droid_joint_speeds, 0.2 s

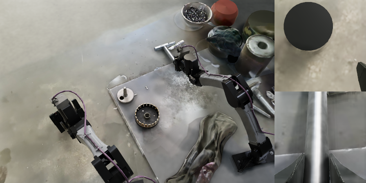R joints 20 143 100 24 12 3, 638 -136 45, 94 12 -32, 13 -99 2, 25. L joints 25 86 57 -9 -1 0, 375 511 134, 71 35 -61, 44 -90 -1, 86. Camera -193 311 1219, 50 -13 -86, -24 -97 0

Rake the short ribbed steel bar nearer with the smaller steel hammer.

[0.01, -0.01, -0.05, 0.06, 0.00, -0.01, 1.00, 0.00, 0.00, 0.00, 0.00, 0.00, 0.00, 0.00]
